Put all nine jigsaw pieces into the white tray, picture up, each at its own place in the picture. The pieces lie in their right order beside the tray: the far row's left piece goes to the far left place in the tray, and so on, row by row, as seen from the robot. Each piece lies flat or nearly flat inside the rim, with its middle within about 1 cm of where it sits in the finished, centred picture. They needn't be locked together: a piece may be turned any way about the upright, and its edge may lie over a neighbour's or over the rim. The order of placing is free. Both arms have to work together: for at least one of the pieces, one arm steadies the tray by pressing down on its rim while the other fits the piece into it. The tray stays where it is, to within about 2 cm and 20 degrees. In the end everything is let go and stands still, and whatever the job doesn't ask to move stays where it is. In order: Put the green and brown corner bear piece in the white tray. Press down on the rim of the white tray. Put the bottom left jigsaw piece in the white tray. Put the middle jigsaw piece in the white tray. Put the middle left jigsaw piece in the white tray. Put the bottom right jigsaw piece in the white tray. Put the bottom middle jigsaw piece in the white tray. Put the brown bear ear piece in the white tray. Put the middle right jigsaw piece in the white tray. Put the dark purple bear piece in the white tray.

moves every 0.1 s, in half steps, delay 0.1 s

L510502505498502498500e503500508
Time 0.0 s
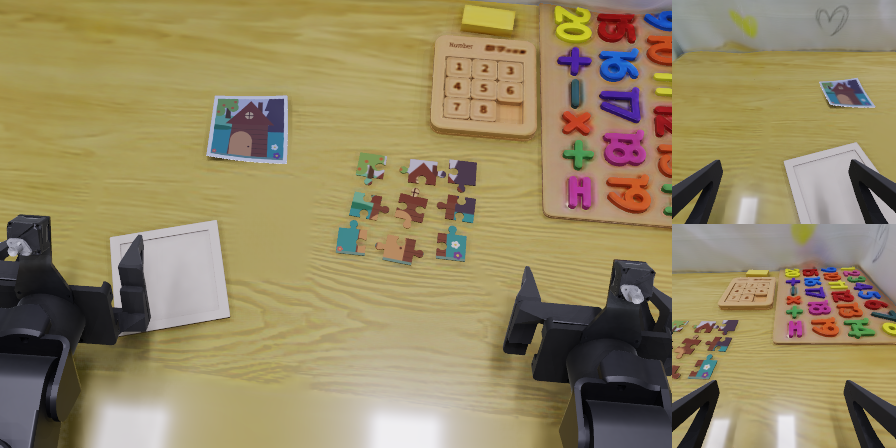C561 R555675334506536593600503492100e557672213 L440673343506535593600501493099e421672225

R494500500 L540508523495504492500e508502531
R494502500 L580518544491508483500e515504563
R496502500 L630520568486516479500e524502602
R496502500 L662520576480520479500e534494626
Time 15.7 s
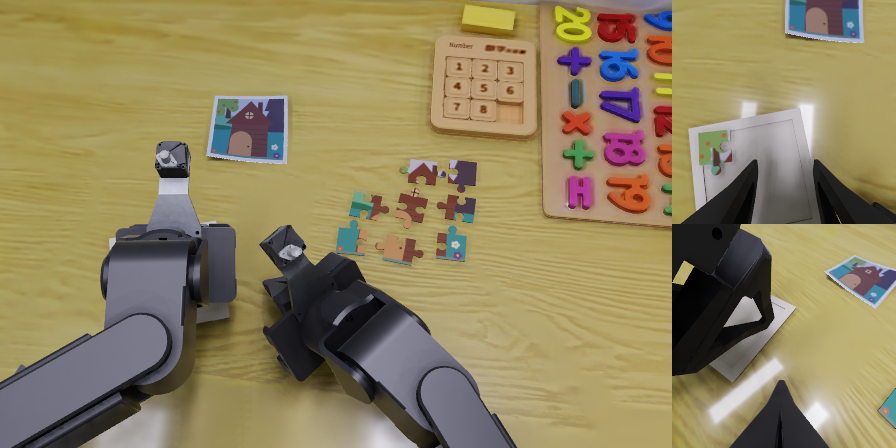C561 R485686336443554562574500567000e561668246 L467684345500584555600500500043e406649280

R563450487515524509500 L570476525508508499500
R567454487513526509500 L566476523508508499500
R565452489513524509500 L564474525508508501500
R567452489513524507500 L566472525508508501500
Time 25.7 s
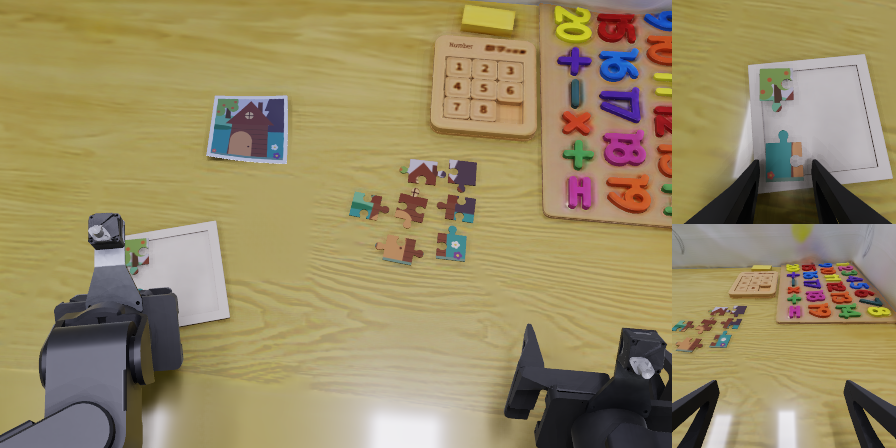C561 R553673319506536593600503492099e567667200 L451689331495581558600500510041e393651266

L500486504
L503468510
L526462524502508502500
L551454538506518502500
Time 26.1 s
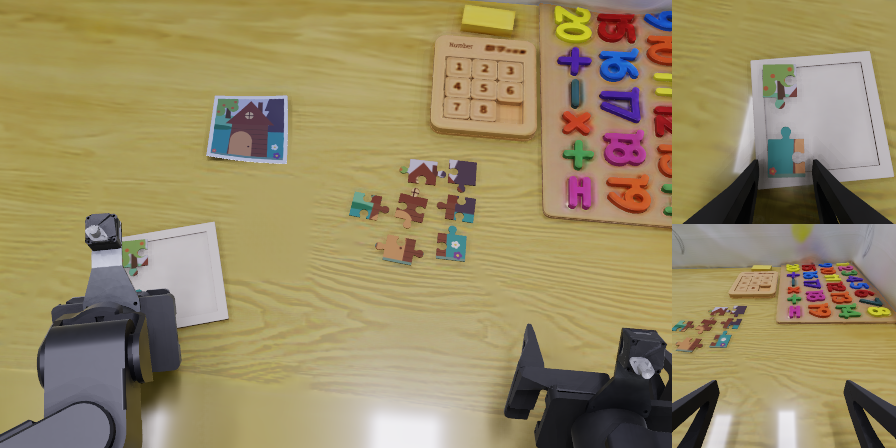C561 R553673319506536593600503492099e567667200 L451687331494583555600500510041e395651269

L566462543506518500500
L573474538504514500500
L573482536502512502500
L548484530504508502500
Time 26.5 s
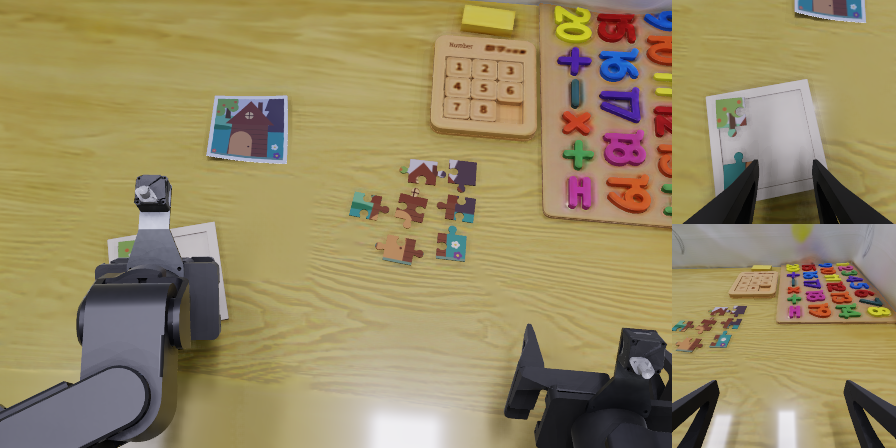C561 R553673319506536593600503492099e567667200 L465682337501583556600499499041e401649277

L547486532504508502500
L555494534502510502500
L574492542504512502500
L552492528502510500500
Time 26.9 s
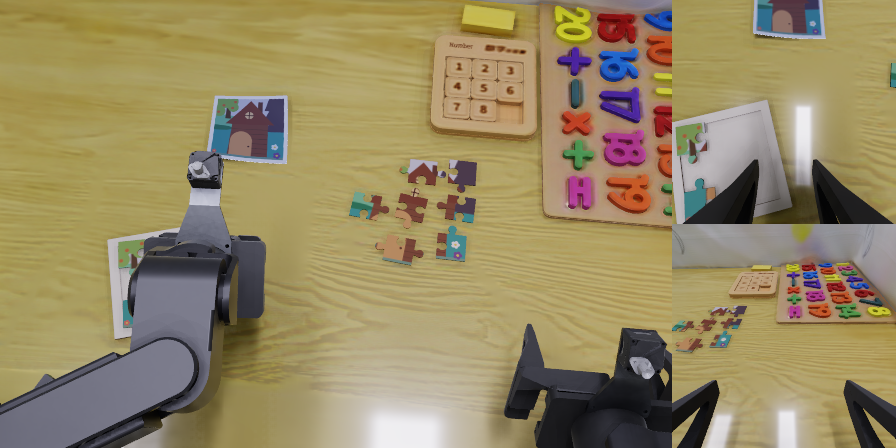C561 R553673319506536593600503492099e567667200 L475681343504582558600500493041e409649282

L544498527500508502500
L549498532502510502500
L573492540502512500500
L552490528502508500500e541484533
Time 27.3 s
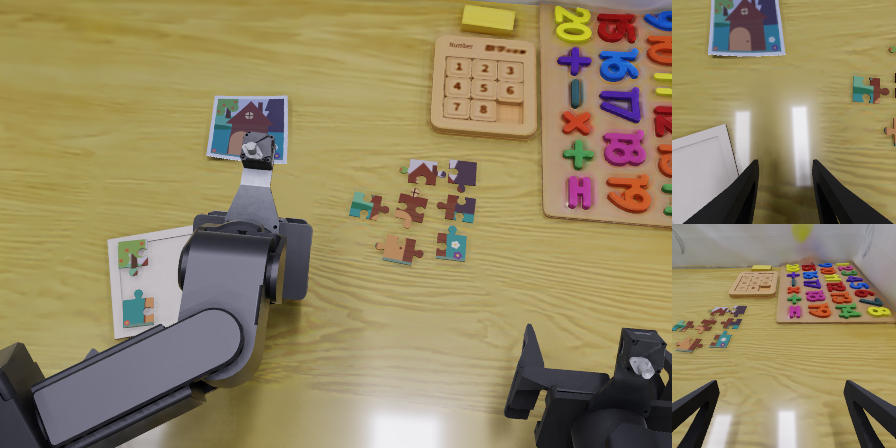C561 R553673319506536593600503492099e567667200 L486681347508582557599499486041e417648287

L547494530502508502500
L551496534502510504500
L569494539502510502500
L554488526502508500500
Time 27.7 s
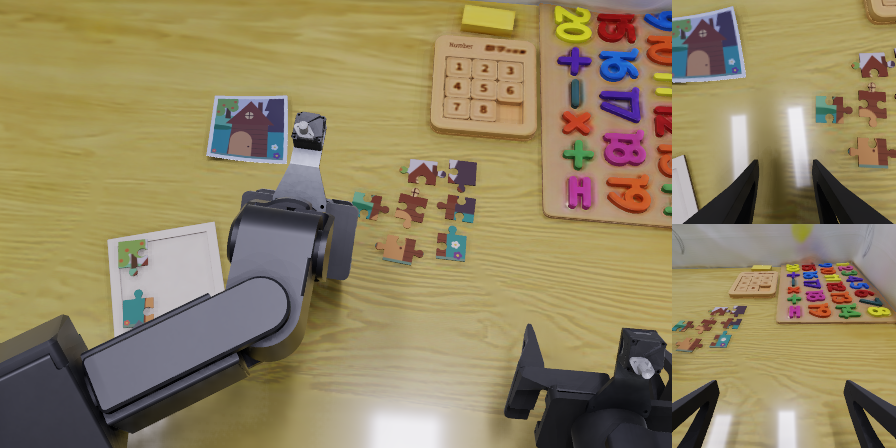C561 R553673319506536593600503492099e567667200 L497681353512582556598499481041e425647291

L544494529500508502500
L549498536502510502500
L563492541502510502500
L550488528502508500500
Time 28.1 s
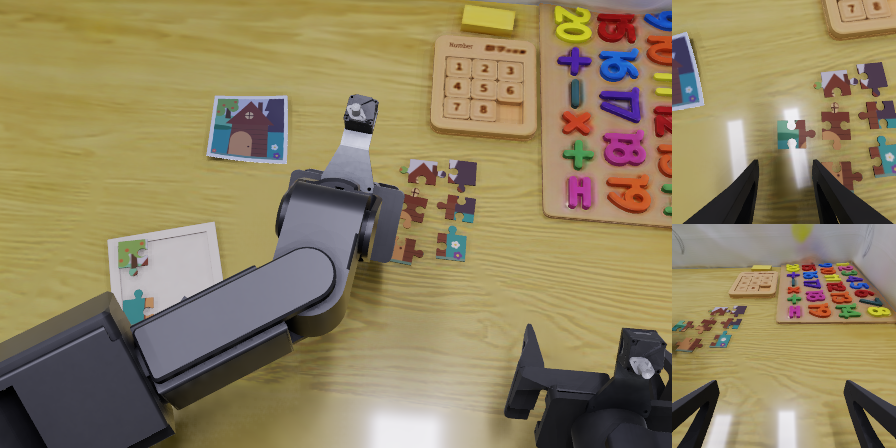C561 R553673319506536593600503492099e567667200 L507682357516582555596499474041e433645295

L534496527502506502500
L526510526500508502500
L528508526502508502500
L526498520502506500500
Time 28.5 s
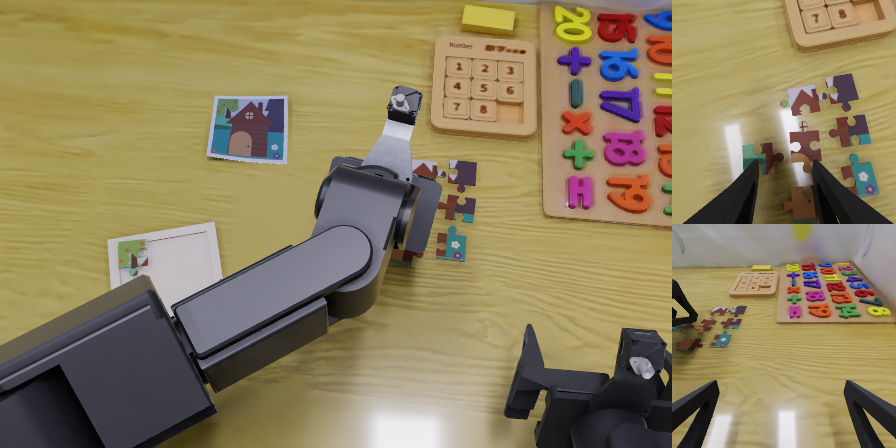C561 R553673319506536593600503492099e567667200 L514685360518582554595500468041e440643297

L518498519
L512500519
L511500517
L513496517
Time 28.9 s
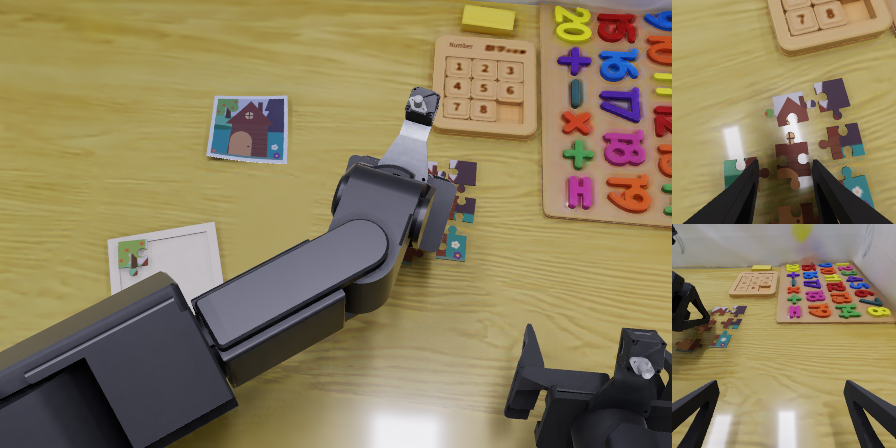C561 R553673319506536593600503492099e567667200 L517687362519582554594500467041e444642297

L511492515
L507494515
L505498514
L503498514
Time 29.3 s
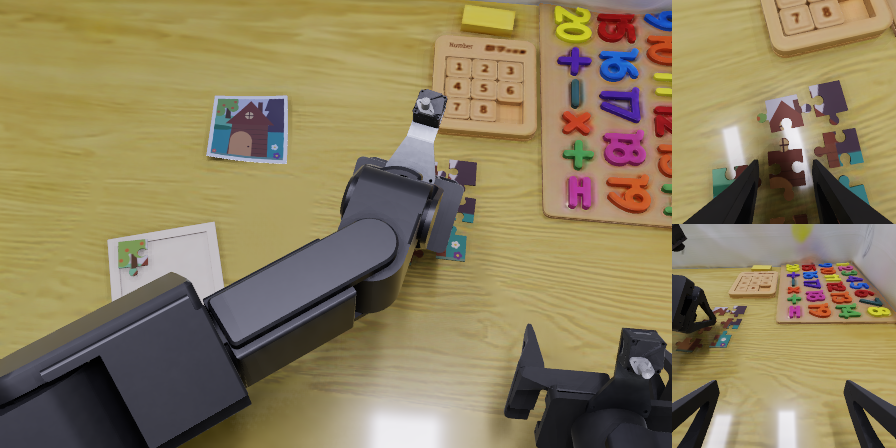C561 R553673319506536593600503492099e567667200 L518689363519582554594500467041e445642297

L505492510e503484512
L505490508e501484512
L501484514506502504500
L499486512
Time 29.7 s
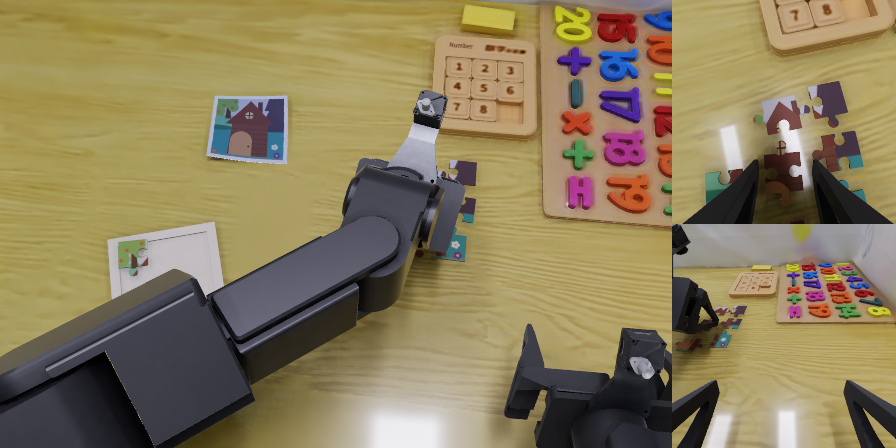C561 R553673319506536593600503492099e567667200 L519689363520582553594499467041e446641298

L497490510
L499490508
L498494504
hold
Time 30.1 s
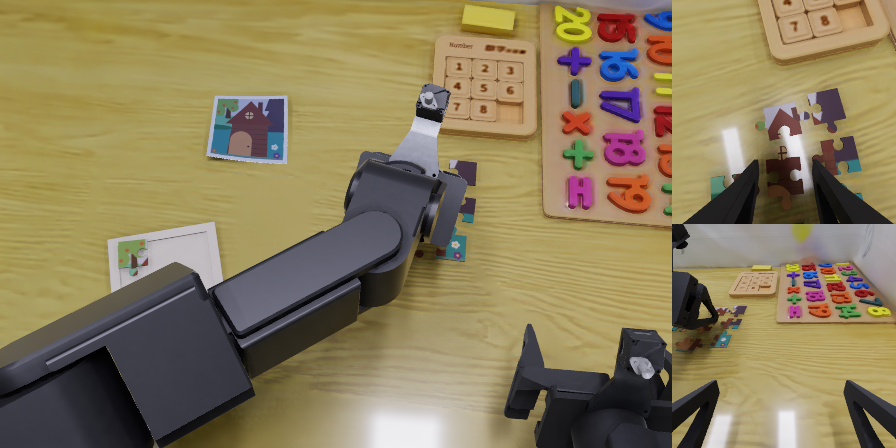C561 R553673319506536593600503492099e567667200 L519688364519582554594500467041e446640299

hold
hold
L494502500
L492506501
L494512498
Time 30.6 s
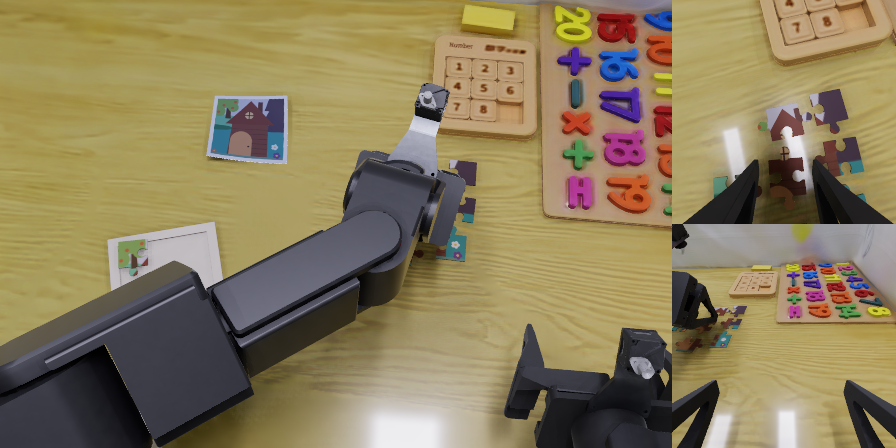C561 R553673319506536593600503492099e567667200 L518688364519581555594501467041e446640299

L500516496
L501520492
L501526492
L501526490
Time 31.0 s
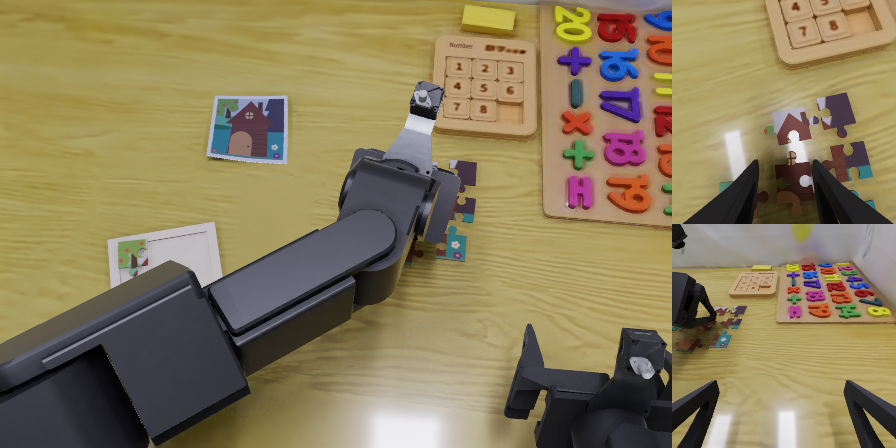C561 R553673319506536593600503492099e567667200 L518688366519580556594501467041e445640299

L497528486
L498528480
L496534476494500498500
L496528480494500498482
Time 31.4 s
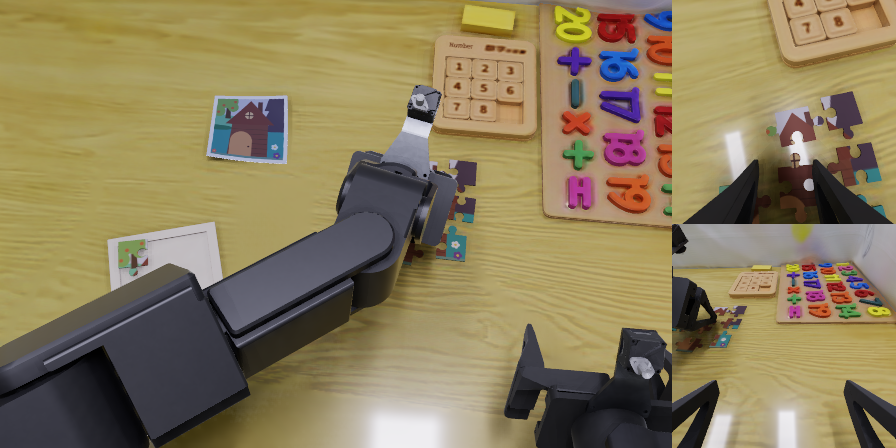C561 R553673319506536593600503492099e567667200 L517690366519580557594501467041e445641299

L496528480494500498482e494504496
L495526482494498498490
L493524485494500504500
L493524485494500502500
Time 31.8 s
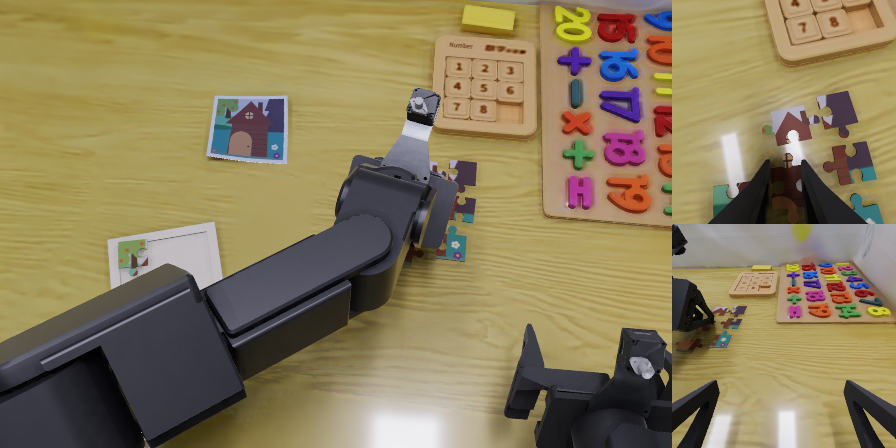C561 R553673319506536593600503492099e567667200 L518690365521580557594499467023e445640299

L493526485
L500496502
L510466519
L491446513498494502500
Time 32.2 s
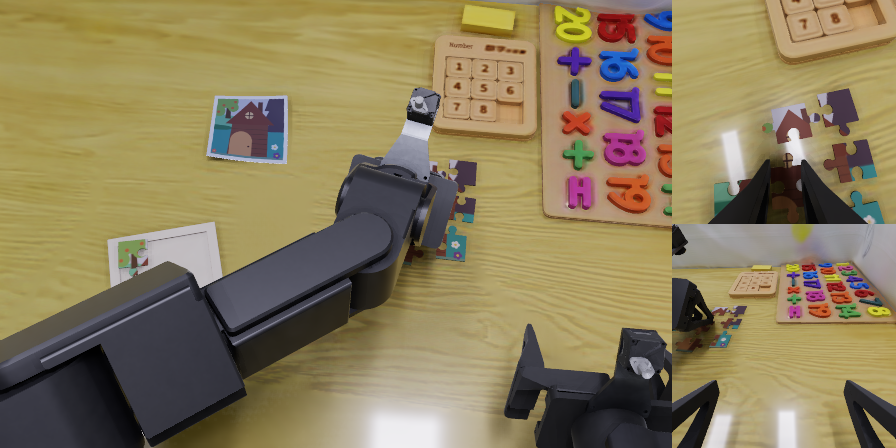C561 R553673319506536593600503492099e567667200 L517690365519582554594499467023e444640299

L470432502504488500500
L457430493510490495500
L451442488510492495500
L455456485508494495500
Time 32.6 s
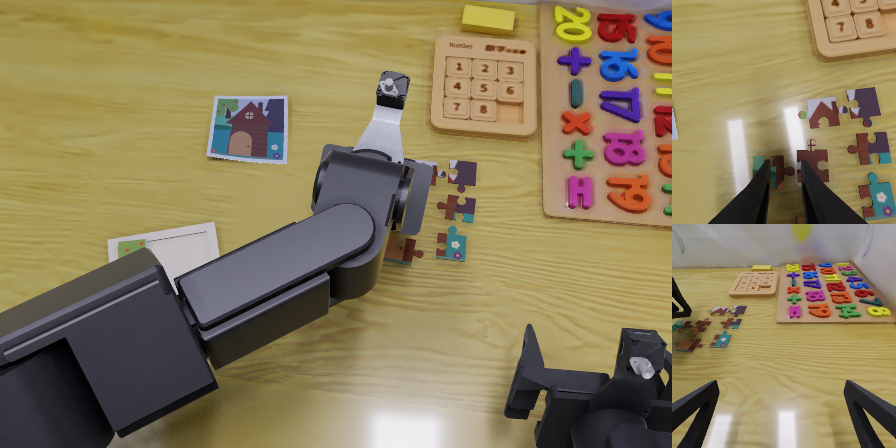C561 R553673319506536593600503492099e567667200 L506682364511583555598501478023e437639300

L456472477506496496500
L450482472504494496500
L452484476504494496500
L450482480506492498500
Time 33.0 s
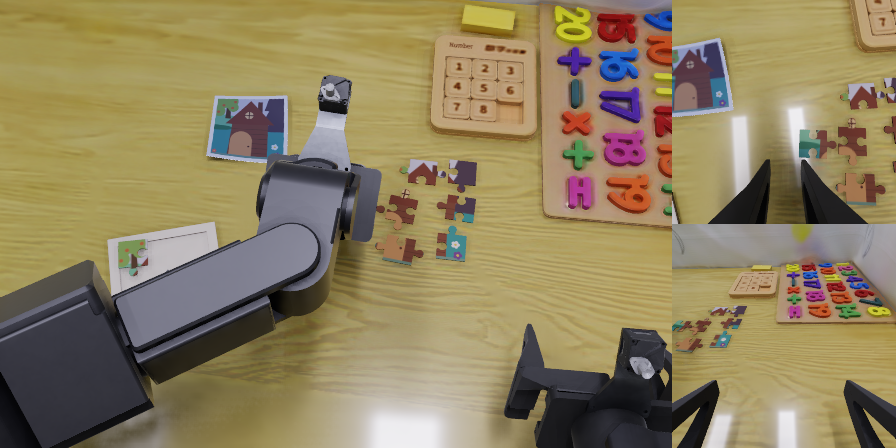C561 R553673319506536593600503492099e567667200 L494681359508583555599501484023e426640298

L450478478506492498500
L454482477504494496500
L448484478504494496500
L446482478506492496500
